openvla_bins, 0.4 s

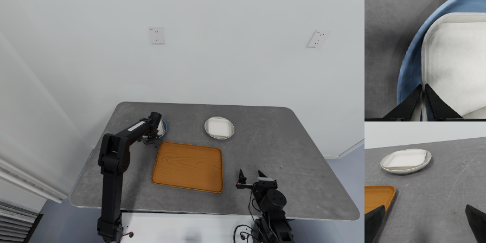R 322 240 708, 0 -54 84, 99 10 7, 88. L -182 94 951, -12 32 94, -25 -93 29, 3. Camera 791, 0 -68 -73

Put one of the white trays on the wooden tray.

128 128 128 128 128 128 255 132 120 106 128 128 128 0
